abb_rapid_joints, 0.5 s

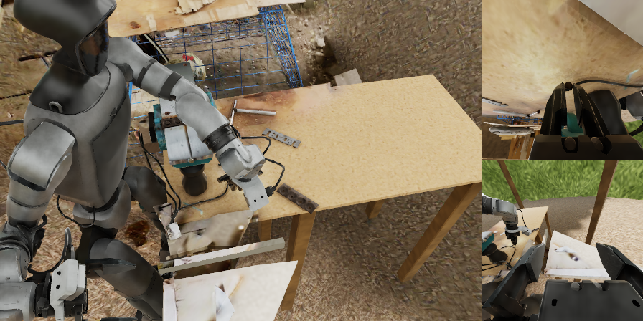R joints 15 -15 -72 -38 23 47 80, 168 -285 226, 90 36 -25, 36 -93 -5, 80. L joints -87 0 -114 67 -63 79 -47, 260 89 25, -25 23 -94, -72 -69 2, 12. Camera 394 -490 849, -12 62 -77, 98 18 -1
T_ROB_R: MoveAbsJ [15.1,-14.6,-71.7,-38.4,22.6,47.0,80.0], vmax, fine, tool0;
T_ROB_R: g_MoveTo 79.8;
T_ROB_L: MoveAbsJ [-87.0,0.4,-114.3,67.3,-63.2,79.0,-46.6], vmax, fine, tool0;
T_ROB_L: g_MoveTo 11.8;

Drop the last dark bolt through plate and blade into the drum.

T_ROB_L: MoveAbsJ [-103.3,34.1,-103.0,24.1,-69.2,76.6,-32.2], vmax, fine, tool0;
T_ROB_L: g_MoveTo 0.1;
